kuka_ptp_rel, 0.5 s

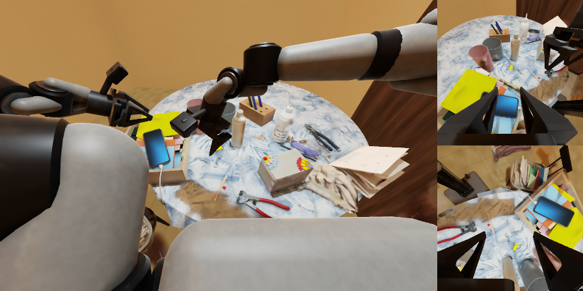R joints -85 32 -74 -117 16 16 -62, 364 118 244, -12 36 -93, 61 76 21, 89. L joints -31 121 -34 -127 75 -7 -49, 445 282 291, 43 -69 -58, -85 -53 0, 42. Torso joints 562. Base. Camera 66 61 540, 69 1 -72, -1 -100 -2

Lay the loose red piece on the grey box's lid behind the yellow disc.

R: PTP_REL {A1 -9.42, A2 -4.19, A3 -14.06, A4 0.18, A5 -1.49, A6 5.92, A7 2.80}
